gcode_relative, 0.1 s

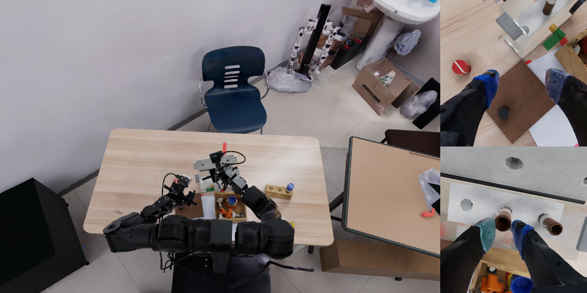R 363 44 135, 38 18 -91, 41 -91 -1, 16. L 266 166 165, 62 -33 -71, -46 -89 1, 45. Camera -176 15 1324, 50 2 -86, 4 -100 1

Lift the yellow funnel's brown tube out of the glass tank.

T1 G91 G1 X0.0 Y0.0 Z0.0 A0.0 B0.0 C0.0 S3.8
T2 G91 G1 X0.0 Y0.0 Z0.0 A0.0 B0.0 C0.0 S46.6
